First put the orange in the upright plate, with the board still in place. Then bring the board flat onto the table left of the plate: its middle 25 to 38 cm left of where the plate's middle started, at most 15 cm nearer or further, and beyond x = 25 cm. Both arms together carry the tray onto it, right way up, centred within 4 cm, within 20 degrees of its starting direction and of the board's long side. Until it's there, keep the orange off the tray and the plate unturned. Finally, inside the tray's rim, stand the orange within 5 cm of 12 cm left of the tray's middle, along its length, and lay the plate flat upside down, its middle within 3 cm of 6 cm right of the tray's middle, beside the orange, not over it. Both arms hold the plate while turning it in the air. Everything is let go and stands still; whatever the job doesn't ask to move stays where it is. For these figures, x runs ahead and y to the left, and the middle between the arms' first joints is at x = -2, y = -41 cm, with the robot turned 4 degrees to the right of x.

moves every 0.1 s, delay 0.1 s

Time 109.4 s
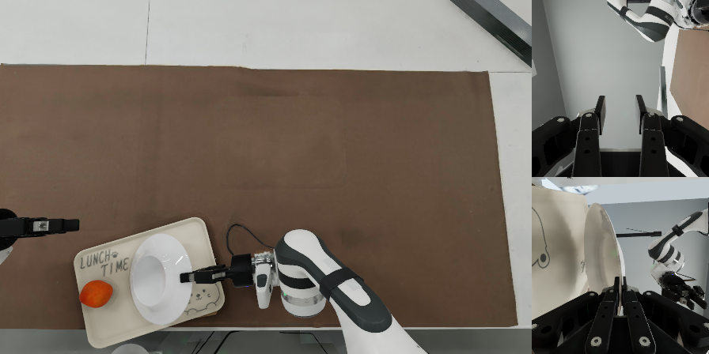C581 R453681217401504488496400503005e578591169 L418629249599491507508600500034e392582149

R498501499503500499495
R499501499
hold
hold
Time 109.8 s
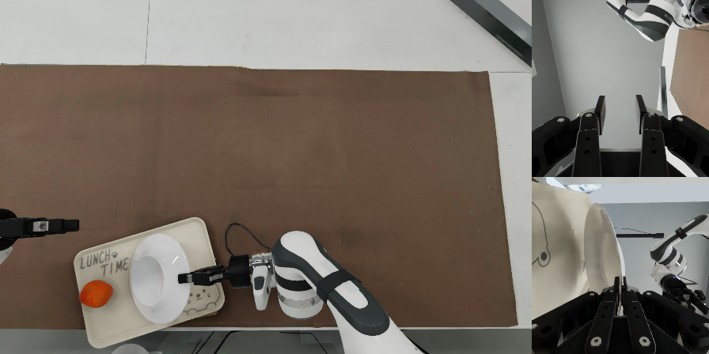C581 R452681216401505488495400500005e578591169 L418629249599491507508600501034e392582149

hold
R501504500
R501507500
R501511500
R501513500
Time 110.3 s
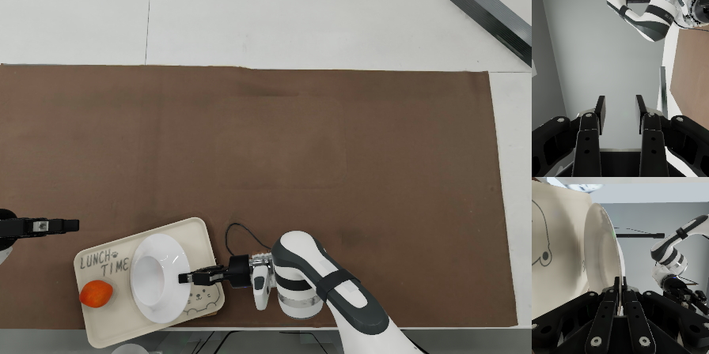C581 R453682216401506488494400499005e578591169 L418629249599491507508600501034e392582149

R505516501501500492521
R508517502502500484521
R509523502503500477539
R509524497502498472526
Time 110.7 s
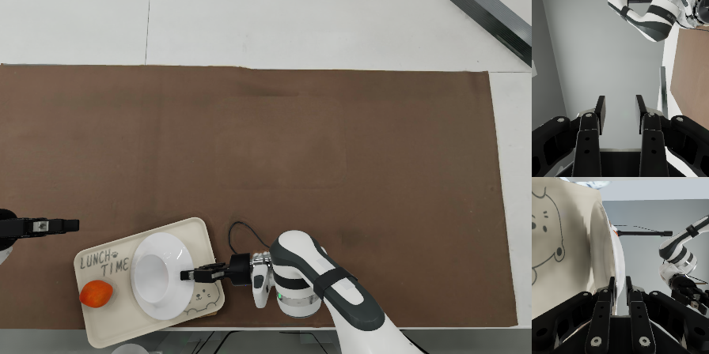C581 R453689218402516490484401498027e577592169 L418629249599491507508600501034e392582149

R507522493502498472535
R505519493502498475521
R504517494502498479518
R504516496501499483520
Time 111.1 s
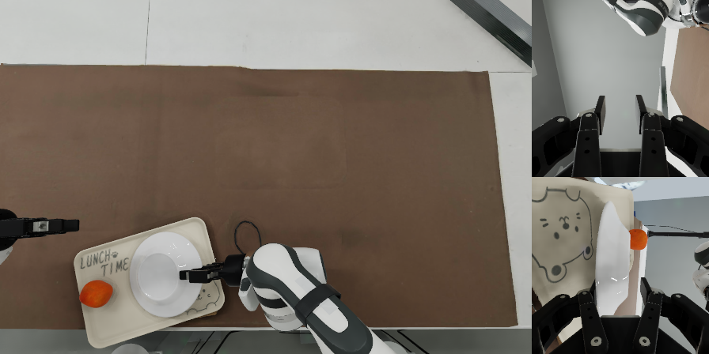C581 R453695217409540490461408495062e576591166 L418629249599491507508600501034e392582149

R505514499501499486516
R505514499501499488515
R504514501500499488500
R503515501500499489500
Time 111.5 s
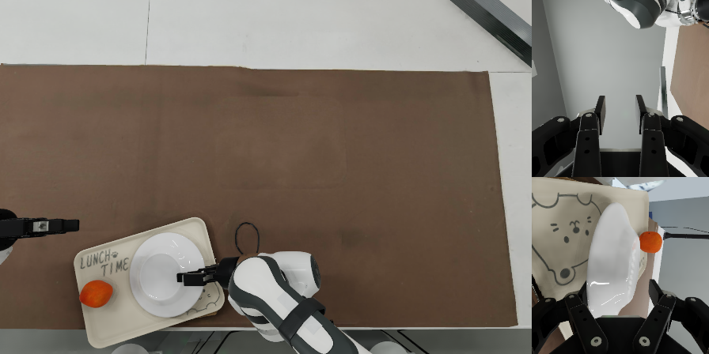C581 R453698216413549490451413494077e575591165 L418629249599491507508600501034e392582149

R502516502500499489500
R502515502500499491500
R502513502500500493500
R502510502500500495500
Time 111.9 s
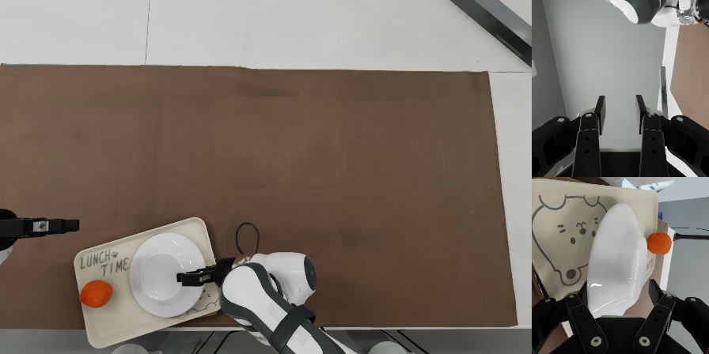C581 R452700216416554490446416494077e574591165 L418629249599491507508600501034e392582149

R503508502500499496500
R503507502500499496500
R503507502500499496500
R503506503500500496500
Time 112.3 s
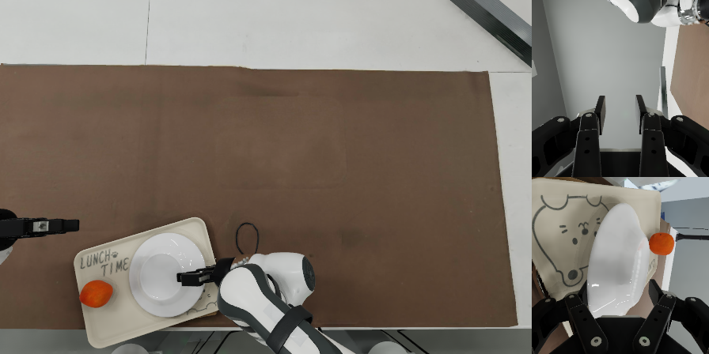C581 R453700216417556490445417494077e573592165 L418629249599491507508600501034e392582149

R502505502
R501503501
hold
hold
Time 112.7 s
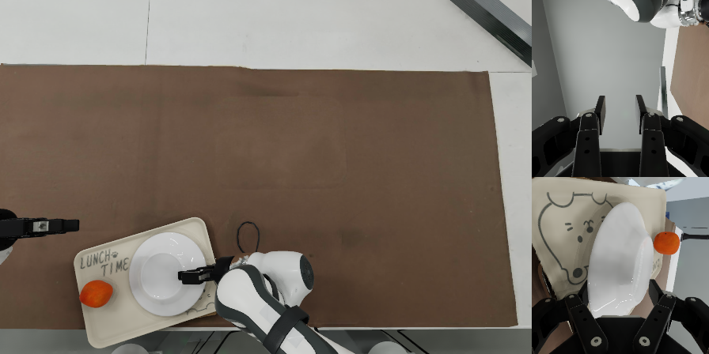C581 R453702217419558490443418494077e573592165 L418629249599491507508600501034e392582149

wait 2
R504499500
R507499501
R511499501
R514499501
R517499501
R520499500
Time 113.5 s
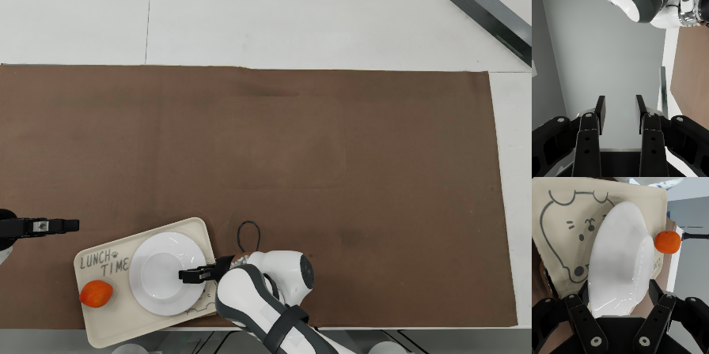C581 R454702217419558491442418494077e573592166 L418629249599491507508600501034e392582149

R522498499
R523497498
R527490497
R531483497
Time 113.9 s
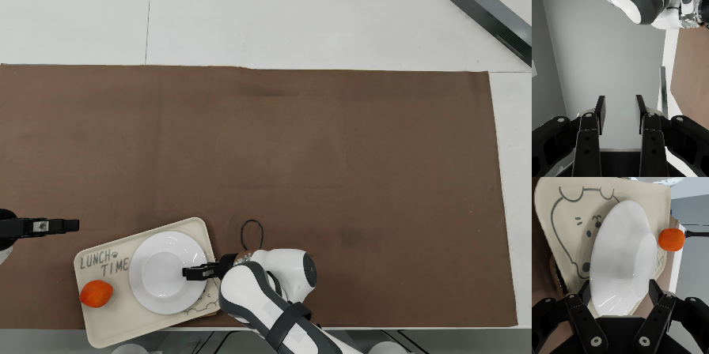C581 R456703219419558491442419495077e574591165 L418629249599491507508600501034e392582149

R537476497
R540470496
R543456495
R545446493
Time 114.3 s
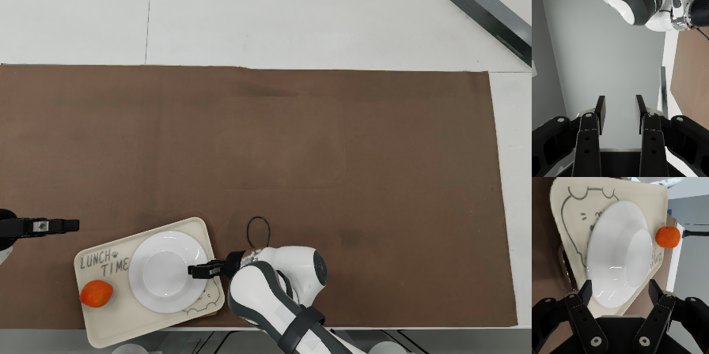C581 R462697221419559492442419493077e579588161 L418629249599491507508600501034e392582149

R546439491
R548436490
R539455488
R531476486
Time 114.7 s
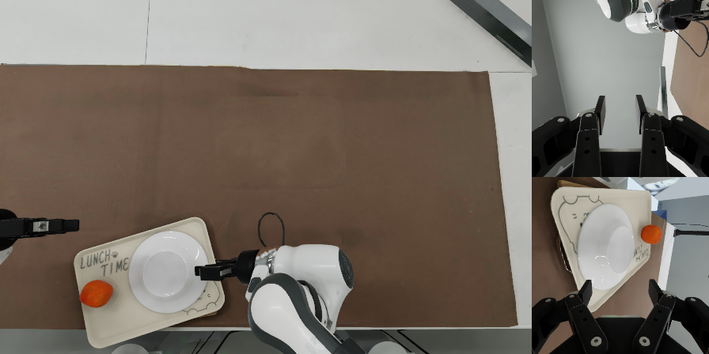C581 R470678223419558492443418493077e587584152 L418629249599491507508600501034e392582149

R522495486
R517505487
R514506489498498500500
R513504490
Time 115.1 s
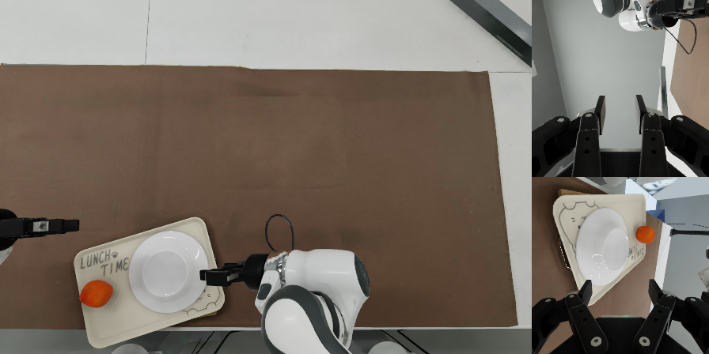C581 R472676221419558492442418494077e591583147 L418629249599491507508600501034e392582149

R512502493
R510498495
R506496497
R503496498
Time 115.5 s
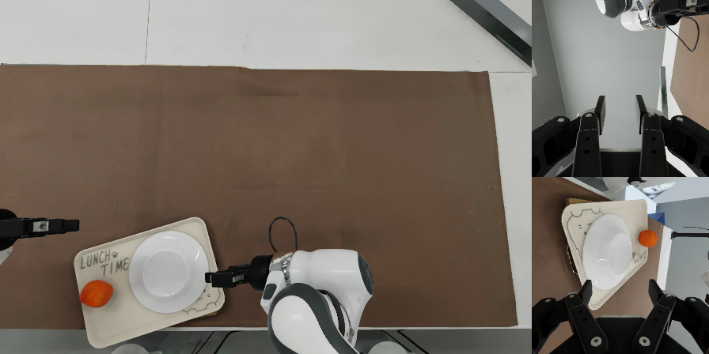C581 R475677219419558490443418495077e591582146 L418629249599491507508600501034e392582149

R501498499
hold
R498502501
R498502501
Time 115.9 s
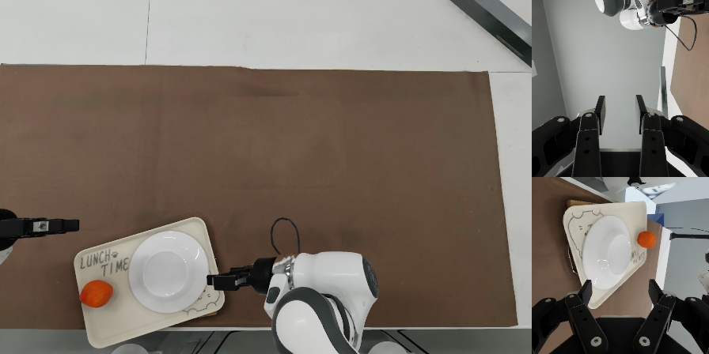C581 R476676219419558490443418493077e592582145 L418629249599491507508600501034e392582149

R498501502
R498501502
R498501502
R498501502
R498501502
R498501502
R498501501
R498501501
R498501501
R498501501
R498501501
R497501501
R497500501
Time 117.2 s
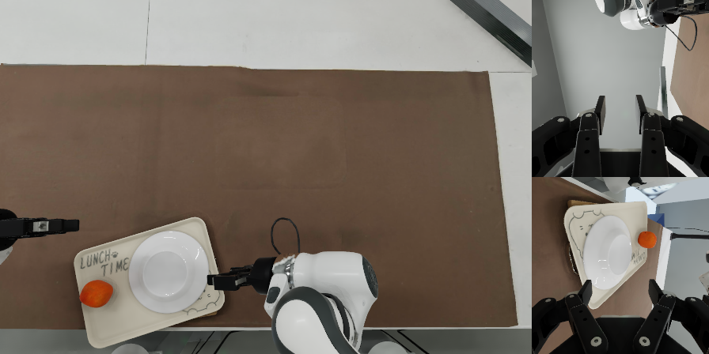C581 R476677219419558490443418493077e592582145 L418629249599491507508600501034e392582149

R497499501
R497499502
R498498501
R498499501
hold
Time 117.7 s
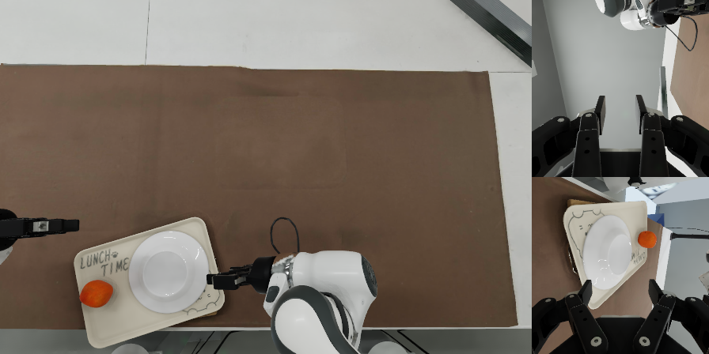C581 R476677219419558490443418493077e592582145 L418629249599491507508600501034e392582149

hold
hold
hold
hold
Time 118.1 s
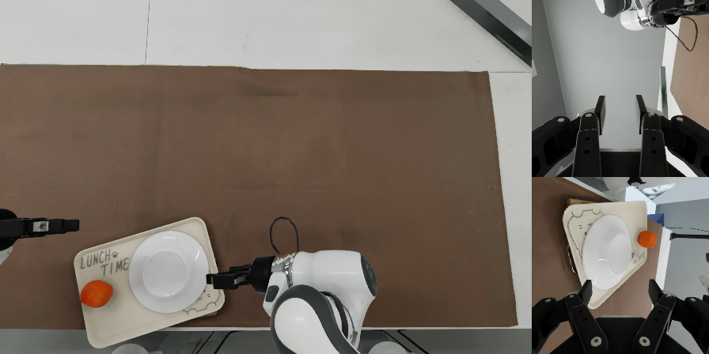C581 R475677219419558490443418493077e592582145 L418629249599491507508600501034e392582149

hold
hold
hold
hold
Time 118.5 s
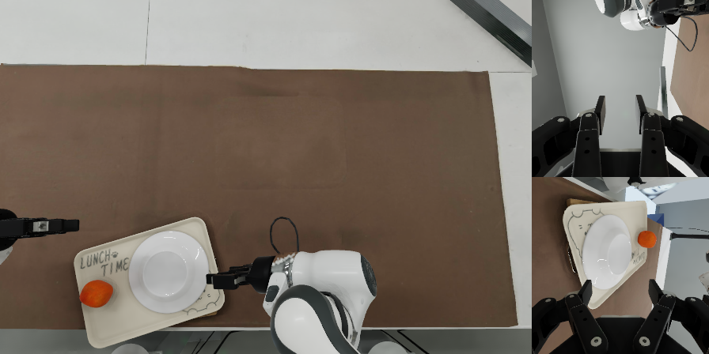C581 R475677219419558490443418493077e592582145 L418629249599491507508600501034e392582149

hold
hold
hold
hold
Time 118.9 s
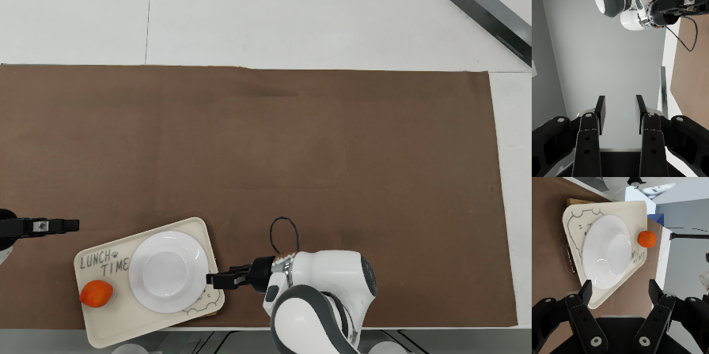C581 R475677219419557490443418494077e592582145 L418629249599491507508600501034e392582149

done
